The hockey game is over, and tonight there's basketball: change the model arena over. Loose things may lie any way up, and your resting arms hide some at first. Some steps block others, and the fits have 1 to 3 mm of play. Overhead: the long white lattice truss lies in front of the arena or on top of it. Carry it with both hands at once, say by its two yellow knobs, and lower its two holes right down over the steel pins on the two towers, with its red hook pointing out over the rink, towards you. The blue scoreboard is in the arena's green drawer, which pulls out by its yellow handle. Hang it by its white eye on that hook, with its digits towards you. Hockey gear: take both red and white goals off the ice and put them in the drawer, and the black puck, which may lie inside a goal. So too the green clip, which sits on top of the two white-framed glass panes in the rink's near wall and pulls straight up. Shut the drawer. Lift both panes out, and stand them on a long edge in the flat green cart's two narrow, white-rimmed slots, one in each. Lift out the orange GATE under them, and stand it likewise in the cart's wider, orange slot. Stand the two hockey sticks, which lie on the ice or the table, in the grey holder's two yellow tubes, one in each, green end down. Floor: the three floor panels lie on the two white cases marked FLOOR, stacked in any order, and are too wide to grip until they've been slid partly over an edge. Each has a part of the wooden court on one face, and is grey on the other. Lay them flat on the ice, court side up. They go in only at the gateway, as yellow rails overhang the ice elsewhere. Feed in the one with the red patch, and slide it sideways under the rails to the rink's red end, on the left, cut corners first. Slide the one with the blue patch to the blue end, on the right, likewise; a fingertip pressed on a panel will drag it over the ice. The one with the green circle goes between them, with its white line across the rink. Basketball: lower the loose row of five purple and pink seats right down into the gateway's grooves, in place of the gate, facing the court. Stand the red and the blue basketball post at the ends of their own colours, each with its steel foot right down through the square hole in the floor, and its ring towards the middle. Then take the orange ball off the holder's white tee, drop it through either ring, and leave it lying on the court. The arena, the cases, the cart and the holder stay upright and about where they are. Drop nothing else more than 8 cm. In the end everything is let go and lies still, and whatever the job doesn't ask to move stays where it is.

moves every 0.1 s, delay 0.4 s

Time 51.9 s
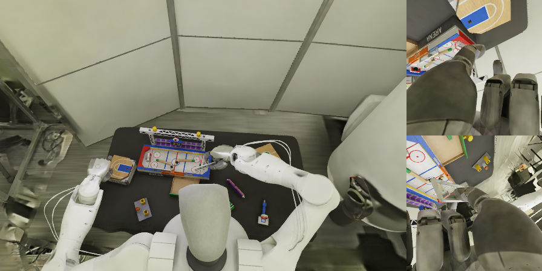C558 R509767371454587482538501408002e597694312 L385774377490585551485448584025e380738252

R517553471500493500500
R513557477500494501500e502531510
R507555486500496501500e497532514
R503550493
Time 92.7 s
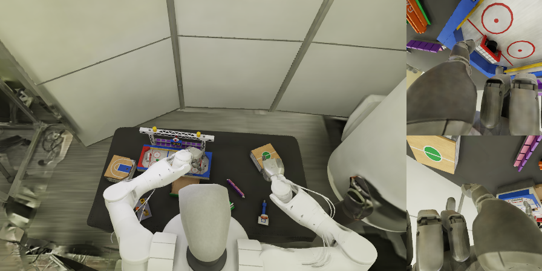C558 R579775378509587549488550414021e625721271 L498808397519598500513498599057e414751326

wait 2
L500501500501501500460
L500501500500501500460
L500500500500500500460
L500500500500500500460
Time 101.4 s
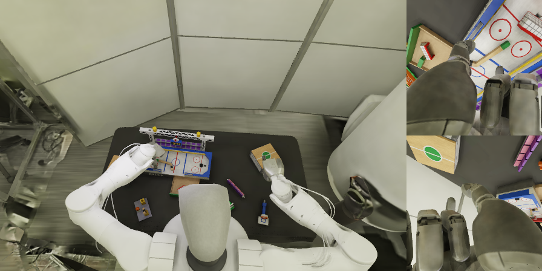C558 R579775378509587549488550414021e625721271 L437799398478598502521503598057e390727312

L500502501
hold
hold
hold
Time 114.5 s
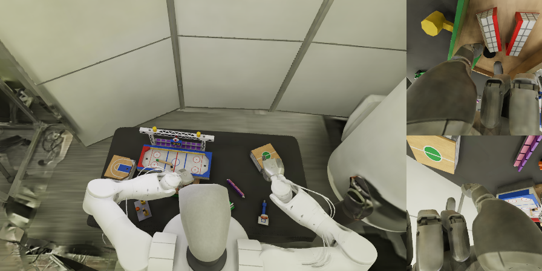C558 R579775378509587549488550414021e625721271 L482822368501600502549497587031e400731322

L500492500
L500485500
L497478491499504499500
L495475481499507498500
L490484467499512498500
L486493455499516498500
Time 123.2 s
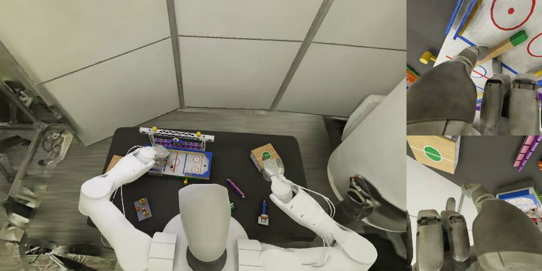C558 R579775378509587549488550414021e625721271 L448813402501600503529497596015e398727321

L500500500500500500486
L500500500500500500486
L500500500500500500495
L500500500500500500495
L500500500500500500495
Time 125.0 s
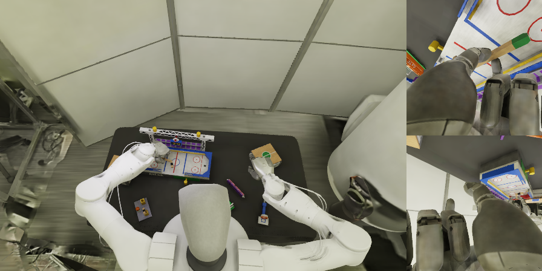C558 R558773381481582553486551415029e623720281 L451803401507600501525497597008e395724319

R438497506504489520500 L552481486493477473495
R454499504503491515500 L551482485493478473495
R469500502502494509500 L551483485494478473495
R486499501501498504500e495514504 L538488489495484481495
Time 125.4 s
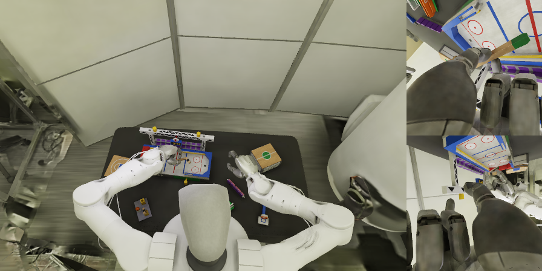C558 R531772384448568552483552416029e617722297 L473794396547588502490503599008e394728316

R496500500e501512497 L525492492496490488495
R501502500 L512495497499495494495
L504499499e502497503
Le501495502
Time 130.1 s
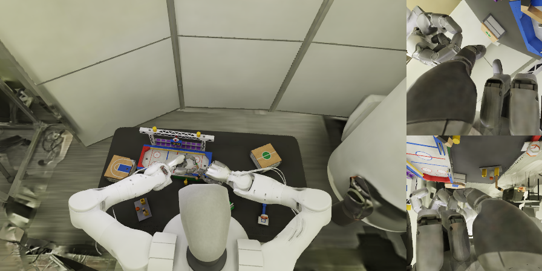C558 R498780366439576522547557433000e606726312 L490782381582557500495507600021e389731310

hold
R514500502500505498500 L500503502504505505500
R528499504500510496500 L501506504508509509500
R548497507500516494500 L503510505512515515500
R561496508500521493500 L504513506516520519500
R566496509500523493500 L505513508518522520500
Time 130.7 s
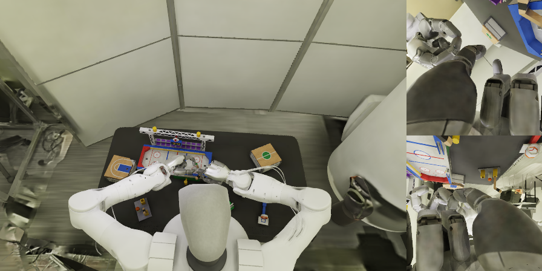C558 R499780366441577522550557434000e607725311 L489783380581559498499505600021e390731311

R566496509500523493500 L505513508517522521500
R567496509500523492500 L505513507517521521500
R566496509500522492500 L505513507517521520500
R565496509500522492500 L505513507517522520500
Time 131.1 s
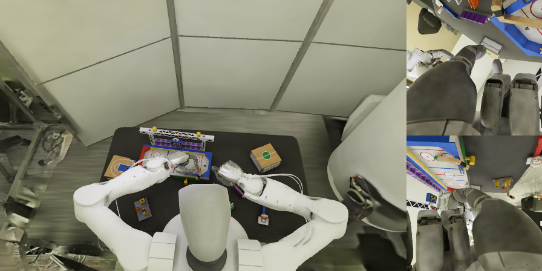C558 R519779369455582535536553423000e616722298 L490788383563577494524488596021e394729316

R565496508500523493500 L505513507518522520500
R565496508500522493500 L505513507518521520500
R564496508499522493500 L505513507517521521500
R547496506500516494500 L504513507517521521500
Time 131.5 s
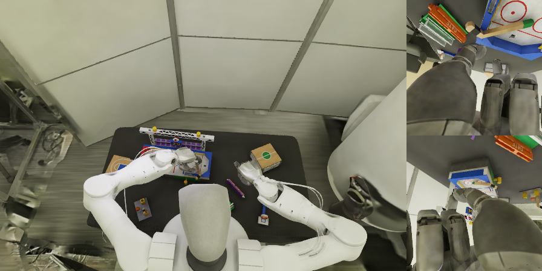C558 R548777374479586547514550415000e623721281 L493793386534594500559479578021e402725325

R530498504500510496500 L504513507517521520500
R514499502500505498500 L504509505512515514500
R503499500 L503505503508510509500
L501503502504505505500
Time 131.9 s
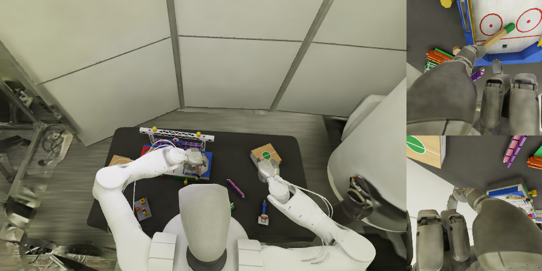C558 R574776377504587549492549413000e625722272 L495800388506598519586485549021e411720331

hold
hold
hold
hold
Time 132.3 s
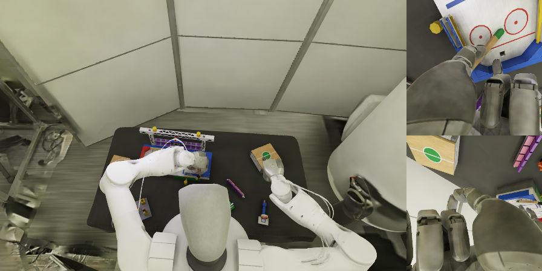C558 R579775378509587549487550414000e625722270 L496803390493594534595496530021e419717335

L500506500
L500512499
L500517499
L500519500
L500513500
L501506500
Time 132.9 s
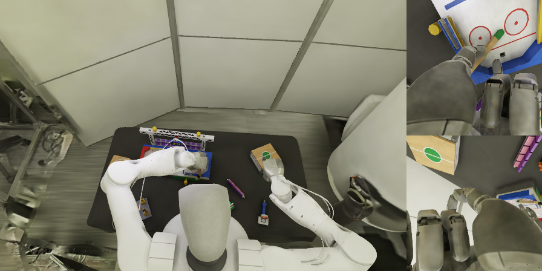C558 R579775378509587549487550414000e625722270 L496805390492593535596497529021e420718336

Le505496502
Le504495501
hold
hold
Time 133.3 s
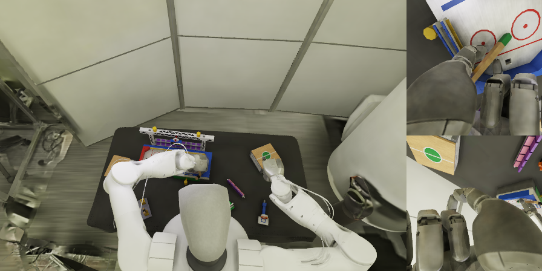C558 R579775378509587549487550414000e625722270 L496811390492594534596498529021e421721336

hold
L500500500499500500478
L500500500499500500478
L500500500500500500494
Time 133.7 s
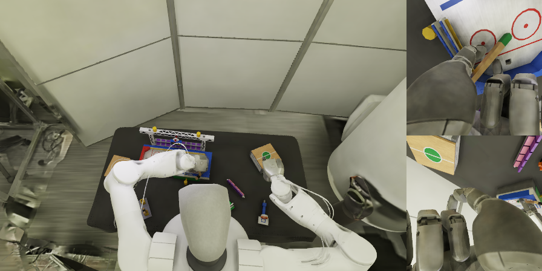C558 R579775378509587549487550414000e625722270 L496811390492593535596497529021e422720337

L500500500500500500494
L500500500500500500494
hold
hold
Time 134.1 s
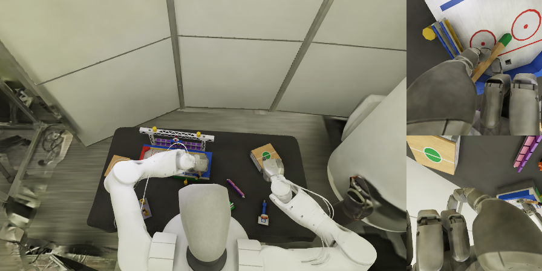C558 R579775378509587549487550414000e625722270 L496811390492594534596498529008e422720337

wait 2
L500493500
L500486500
L498476500500499499494
L497469498
L477475488495487489494
L458483477490476480494
L449487476489473478494
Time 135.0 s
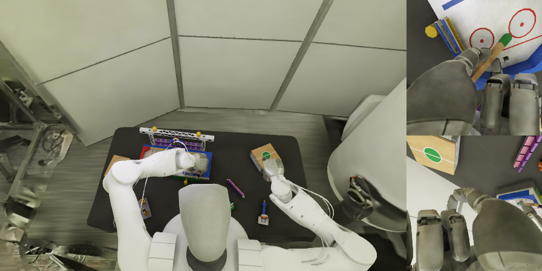C558 R579775378509587549487550414000e625722270 L496807390492594534596497529008e420718335

L451488475489474478494
L450492474489474478494
L450495474489473478494
L451499474489473478494
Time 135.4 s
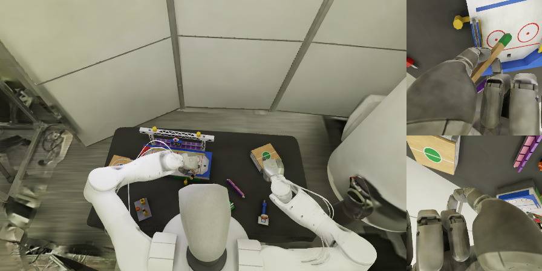C558 R579775378509587549487550414000e625722270 L485798383505597525585483551008e403716324

L451502474489474478494
L451506474489474478494
L451509474489473478494
L451512473489473478494
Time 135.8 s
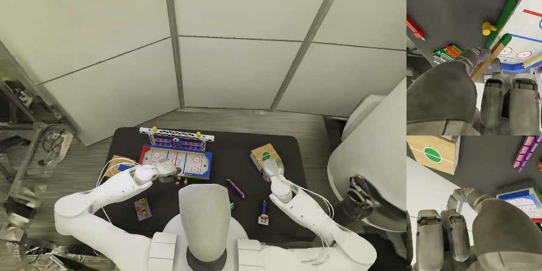C558 R579775378509587549487550414000e625722270 L464794371530594516550470582008e383720300

L451515473489474478494
L452517473489475479494
L454518474489475480494
L469513482493483486494
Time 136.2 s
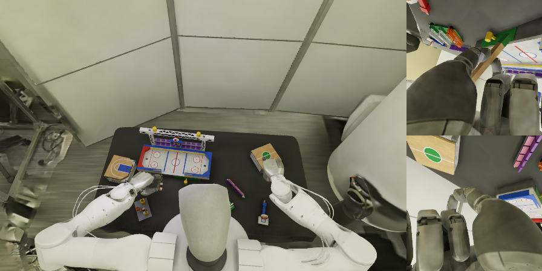C558 R579775378509587549487550414000e625722270 L443797360554582519503476597008e377723275

L483507490497491492494
L493503496499496497494
L498501499
hold
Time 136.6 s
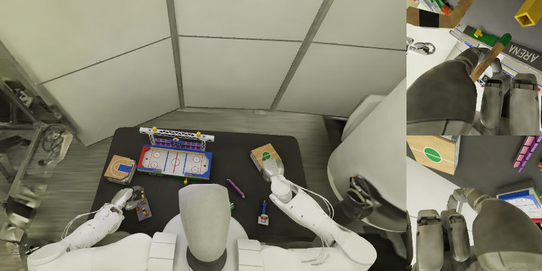C558 R579775378509587549487550414000e625722270 L424804349569566530464496593008e377722262

hold
L500501500499500500494
L500503501
L500503501499499499494
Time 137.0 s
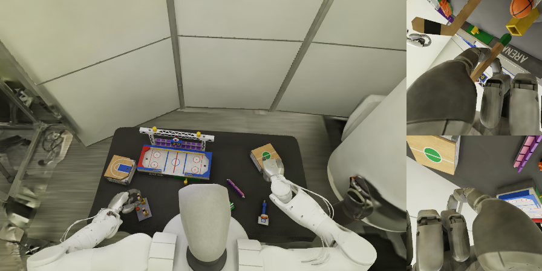C558 R579775378509587549487550414000e625722270 L420805347570564533458499591008e377722261

L500503501
L500503500
L500503500
L500503500
L500504500
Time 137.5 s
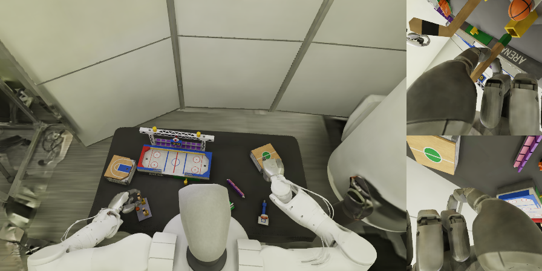C558 R579775378509587549487550414000e625722270 L420806347570564532458500591008e377722262

L500503500
L500503500
L500503501
L501502501
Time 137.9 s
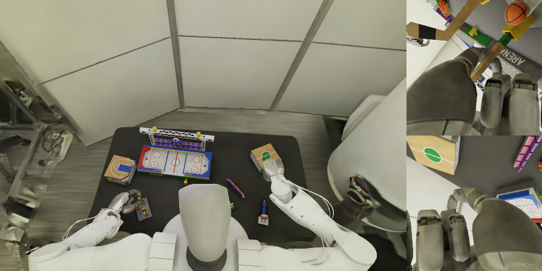C558 R579775378509587549487550414000e625722270 L420808347570564532458500591008e376723263

hold
hold
hold
hold
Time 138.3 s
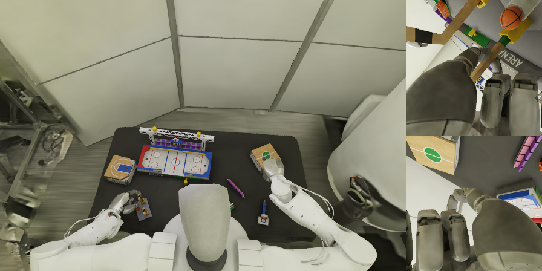C558 R579775378509587549487550414000e625722270 L420809347570564532458500591008e376723265

L500503500
L500505500
L500508500
L500510500
L500510500
L500510500
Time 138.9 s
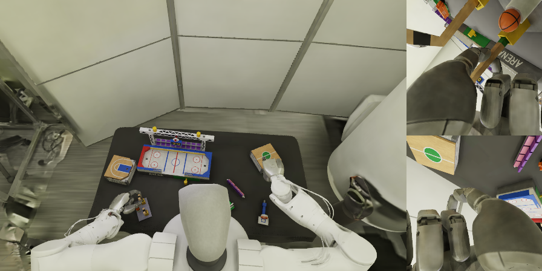C558 R579775378509587549487550414000e625722270 L420810347570564533458500591008e376723267

L501507500
L501504500
L500501499
hold
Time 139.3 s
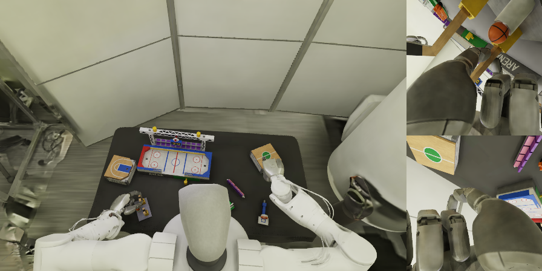C558 R579775378509587549487550414000e625722270 L420814347570564533457500590008e376724272

hold
hold
hold
L500500500500500500517
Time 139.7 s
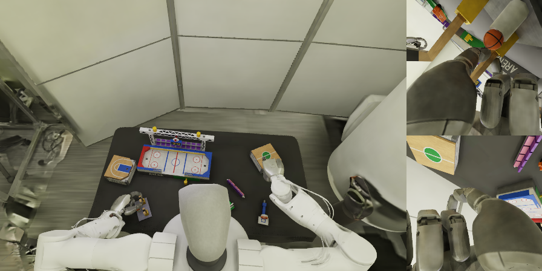C558 R579775378509587549487550414000e625722270 L420815347570564533458500591008e376724275

L500500500500500500517
L500500500500500500512
hold
hold
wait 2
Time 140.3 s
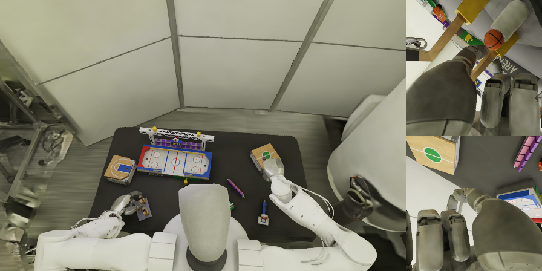C558 R579775378509587549487550414000e625722270 L420815347570564533458500591020e376724275

L493495498
L487489495
L479475504495496503500
L473464513491492507500
L468469530487487511500
L468479544483484512500
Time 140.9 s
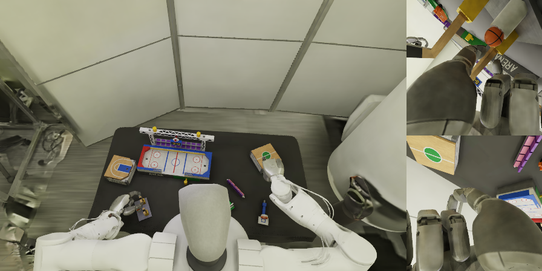C558 R579775378509587549487550414000e625722270 L419814346570564532458500591021e376723271

L475486553484486511500
L479492557486488510500
L483496559488490509500
L485499559489491508500
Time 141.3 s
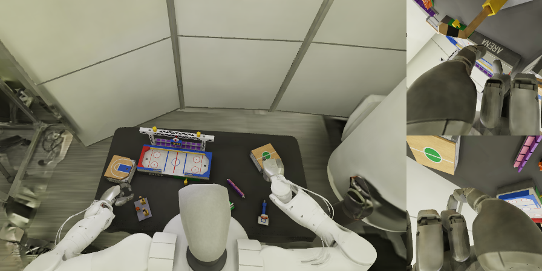C558 R579775378509587549487550414000e625722270 L407802355557576529444510583021e377721257

L488502559490492507500
L489504560491492507500
L490508559491493506500
L491511558491493506500
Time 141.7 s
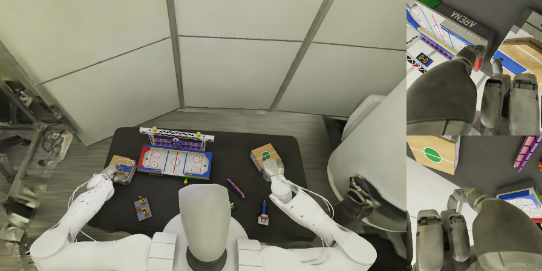C558 R579775378509587549487550414000e625722270 L397799376542588522430517569021e376722272

L495512541494495504500
L500513524497498502500
L499508510
L502502503
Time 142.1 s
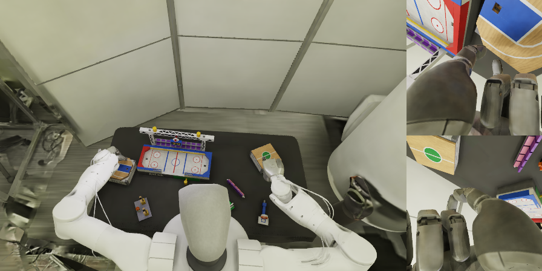C558 R579775378509587549487550414000e625722270 L390802401531594513420519557021e383722301

hold
hold
hold
L500500500500500500478
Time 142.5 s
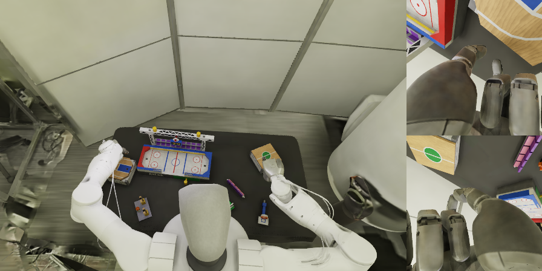C558 R579775378509587549487550414000e625722270 L388806414527596509416519551021e392725315

L500500500500500500478
hold
hold
hold
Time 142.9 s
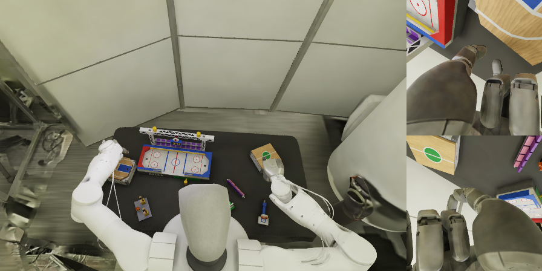C558 R579775378509587549487550414000e625722270 L388806414527596509416519551012e392725315

hold
L500503500
L500505500
L500509500
L500512499
L499508493
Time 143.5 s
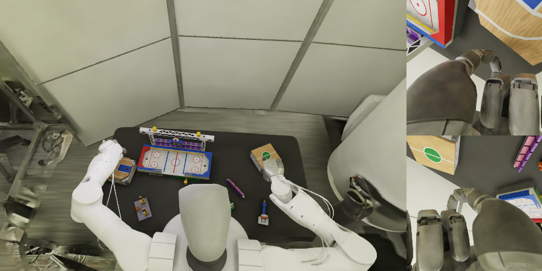C558 R579775378509587549487550414000e625722270 L388806414527596509416519551000e392725315

L497503488
L494500485
L494499483e490490488
L494498482e491489488
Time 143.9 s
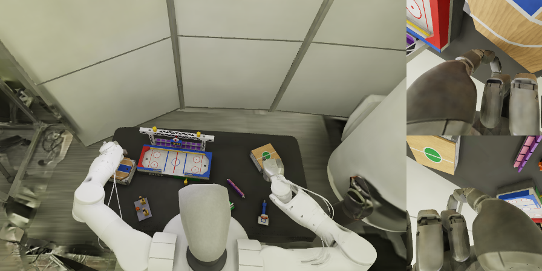C558 R579775378509587549487550414000e625722270 L388810413527596508416519551000e393726316

L494498483
L495499488
L496500492
L498500495
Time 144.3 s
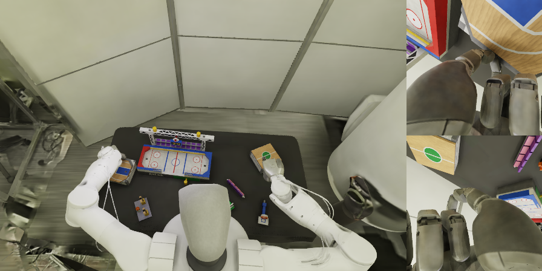C558 R579775378509587549487550414000e625722270 L386810407527596508416519551000e390724312

L499500498
hold
hold
L500497501
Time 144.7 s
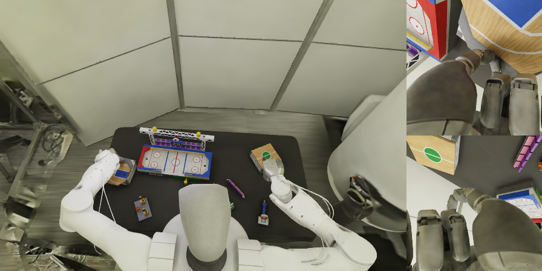C558 R579775378509587549487550414000e625722270 L385810402527596509416519551000e386722307

L500494502
L499486491498499497500
L498480481496497493500
L495486462494492487500
L494494445493488482500
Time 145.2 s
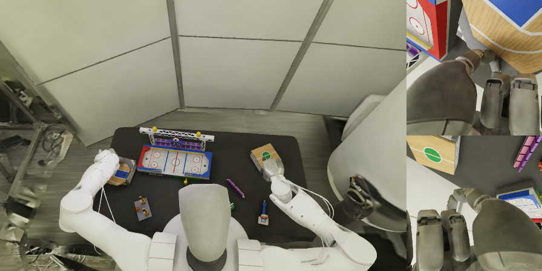C558 R579775378509587549487550414000e625722270 L385809402527596509416519551000e386722307

L492497440492486479500
L492497441492485478500
L492499443492483476500
L491500445493481474500
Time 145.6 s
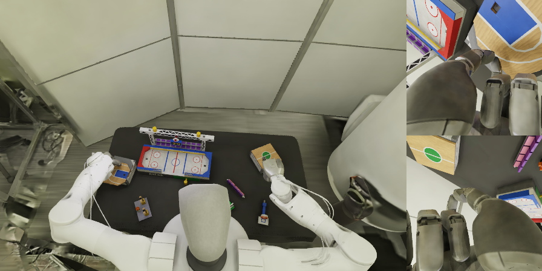C558 R579775378509587549487550414000e625722270 L385803393537593505416531545000e382720297

L491502459494479474500
L492505472495477474500
L493508492497476475500
L492511506499475476500
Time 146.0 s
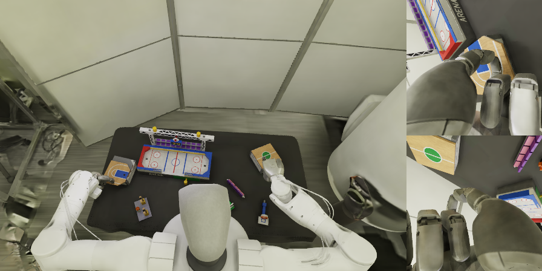C558 R579775378509587549487550414000e625722270 L382803364569572509428567518000e376723273

L493512521501476479500
L494514531502476481500e502497541
L497510523502485488500
L500507510500494495500
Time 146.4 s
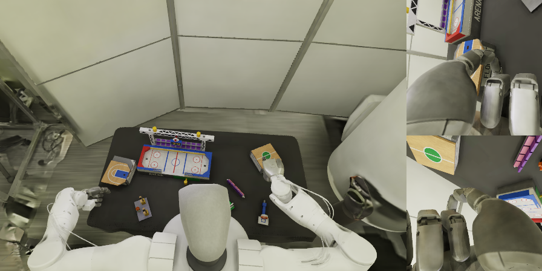C558 R579775378509587549487550414000e625722270 L379805354584546529454588495000e376724265

L499502504500497498500
hold
hold
hold
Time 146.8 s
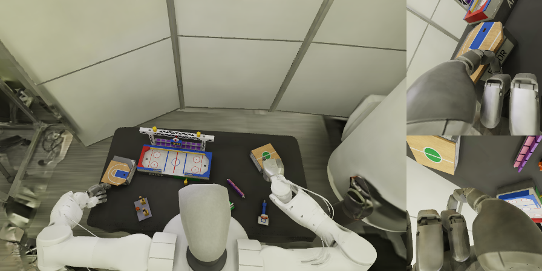C558 R579775378509587549487550414000e625722270 L377811364579521557482598488000e377723278

hold
L500500500500500500529
L500500500500500500529
L500500500500500500519
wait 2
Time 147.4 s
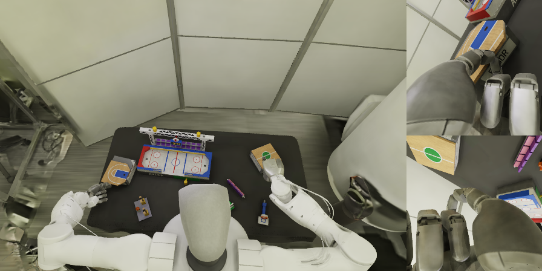C558 R579775378509587549487550414000e625722270 L377811365578520559484598488005e377723279

hold
hold
L505502503
L511503506
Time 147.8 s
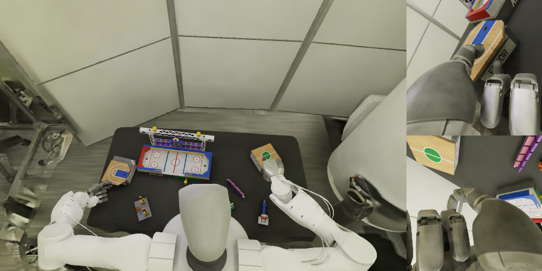C558 R579775378509587549487550414000e625722270 L377811365578520559484598488026e377723279

L515503509
L515503511
L510503507
L505502503
L502501501
hold
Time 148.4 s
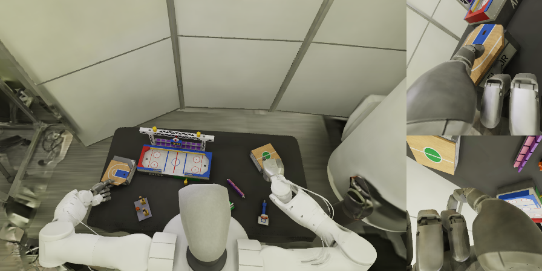C558 R579775378509587549487550414000e625722270 L381812368578520559484598488026e377723281

hold
hold
L500500500501500500472
L500500500501500500472
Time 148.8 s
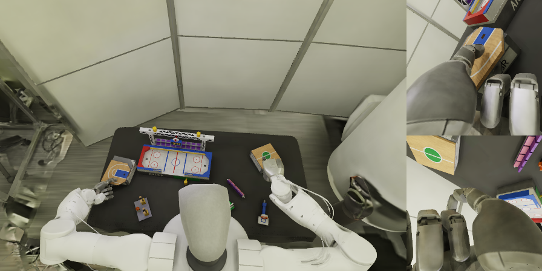C558 R579775378509587549487550414000e625722270 L383813369578520559484598488026e377723282

L501500500500500500495
L500501499499500500495
L500501499499500500495
hold
hold
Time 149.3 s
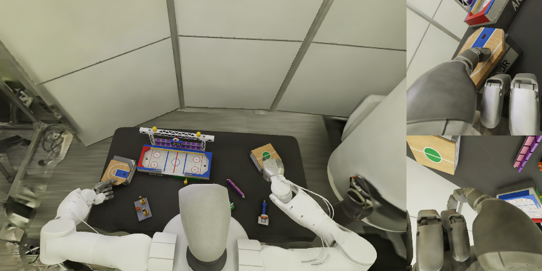C558 R579775378509587549487550414000e625722270 L383812370578519559484598489008e377723282

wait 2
L500493500
L500486500
L501476500
L503468500
L526467503501499500495
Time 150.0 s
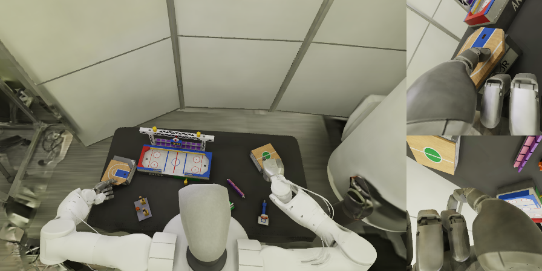C558 R579775378509587549487550414000e625722270 L383812369578520559484598488008e377723281

L549470504501498499495
L556474504501497499495
L557478503
L559486504500498499495
